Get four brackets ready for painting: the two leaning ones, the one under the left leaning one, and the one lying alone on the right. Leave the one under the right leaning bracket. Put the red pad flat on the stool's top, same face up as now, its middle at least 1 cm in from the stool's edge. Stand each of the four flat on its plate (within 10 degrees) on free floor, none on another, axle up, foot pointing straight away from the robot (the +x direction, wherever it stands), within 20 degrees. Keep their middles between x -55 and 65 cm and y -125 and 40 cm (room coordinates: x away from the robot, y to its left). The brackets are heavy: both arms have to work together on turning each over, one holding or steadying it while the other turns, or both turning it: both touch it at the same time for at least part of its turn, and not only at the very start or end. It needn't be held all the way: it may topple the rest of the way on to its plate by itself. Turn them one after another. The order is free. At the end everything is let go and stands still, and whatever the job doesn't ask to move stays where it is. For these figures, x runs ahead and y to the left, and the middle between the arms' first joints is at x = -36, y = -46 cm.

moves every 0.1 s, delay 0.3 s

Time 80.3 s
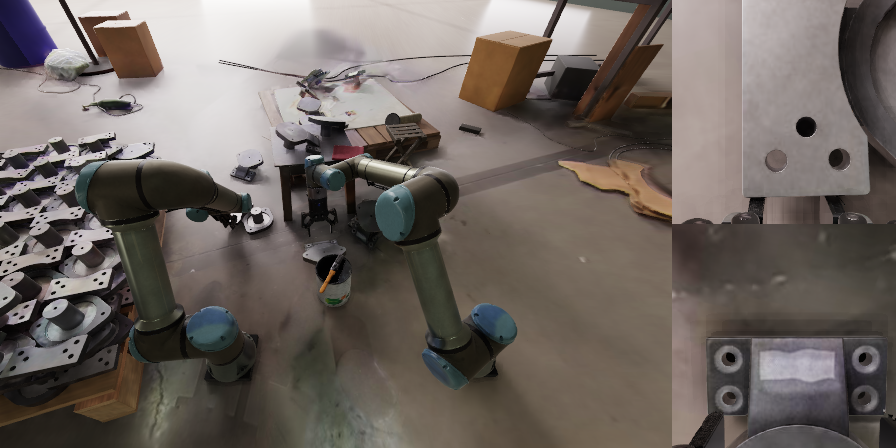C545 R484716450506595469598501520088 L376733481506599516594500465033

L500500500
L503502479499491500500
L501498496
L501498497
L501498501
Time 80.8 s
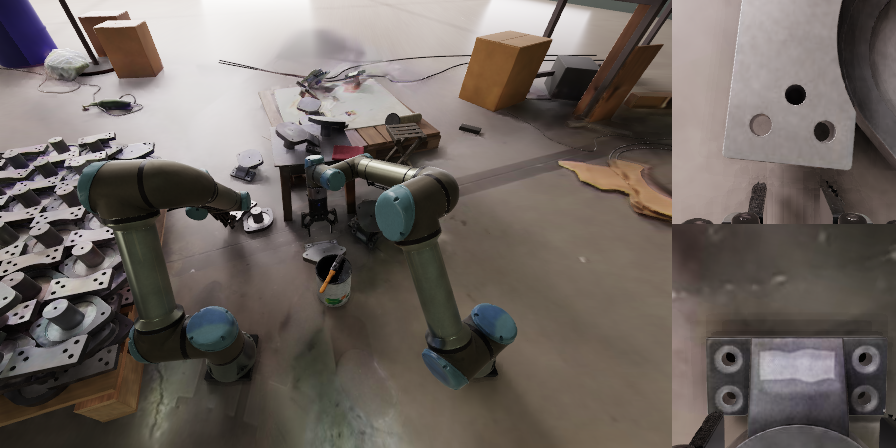C545 R484716450506595469598501520088 L376734481507599514592499461033

L501498501
L501498501
L501496506501503500500
L500494510501506500500
L501495514502508500500
L501498513501507500500
L501500511501505500500
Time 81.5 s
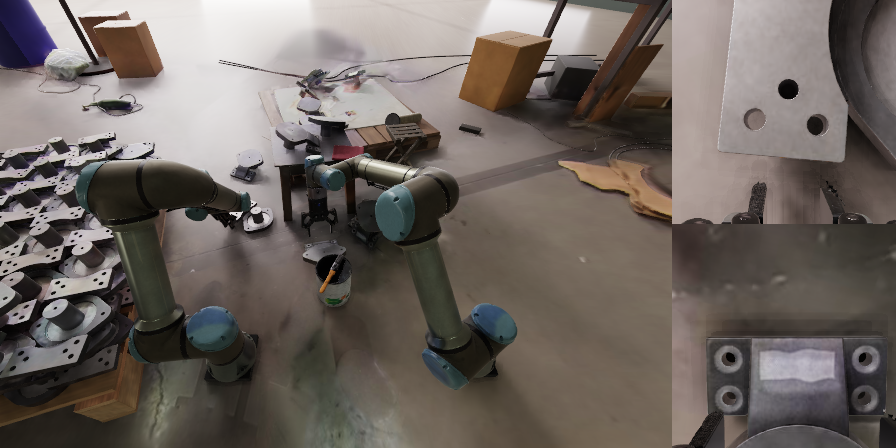C545 R484716450506595469598501520088 L376733481507599515591500459033

L500499509500505500500
L499500508500506500500
L499500511500508500500
L500500514500509500500
L501500515500510500500
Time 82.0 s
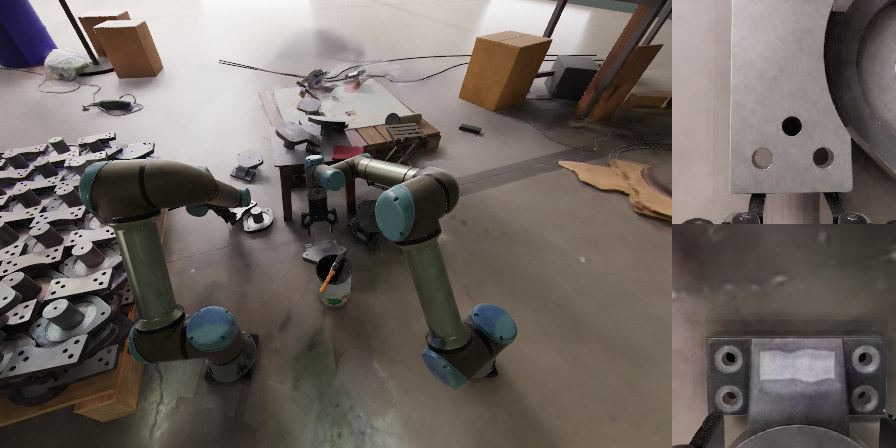C545 R484716450506595469598501520088 L376732486509598515587500450033

L501499516501511499500
L500500500500500500500
L500500500
L500502489499494500500
hold
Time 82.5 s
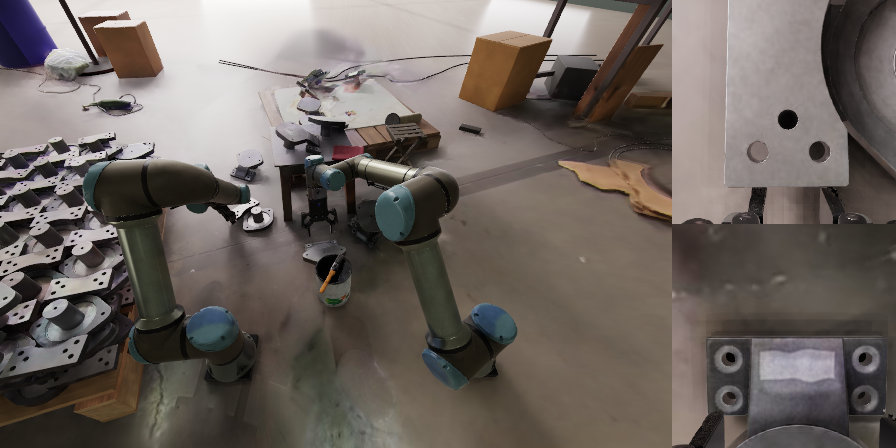C545 R484716450506595469598501520088 L376732490510598514580500440033

hold
hold
hold
L498499504500502500500
L497498507500503500500
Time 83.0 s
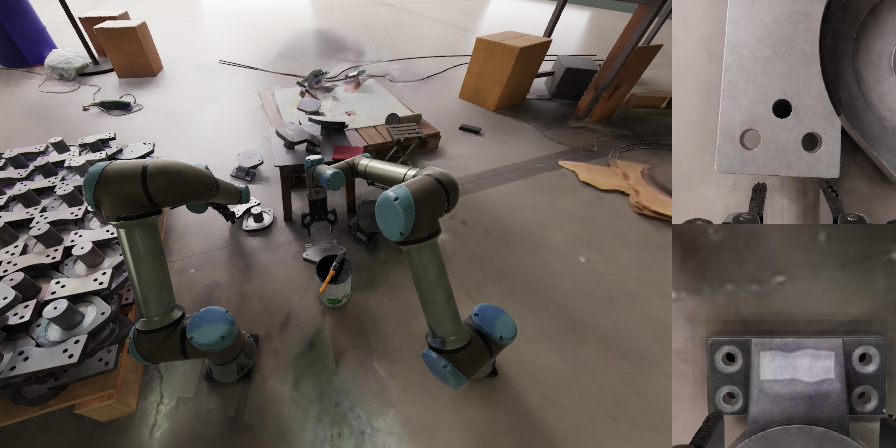C545 R484716450506595469598501520088 L376732488510599514581500442033

L498499509500504500500
L500501509500503500500
L501502508500503500500
L501501507500503500500
L501501507500505500500
L502500509500506499500
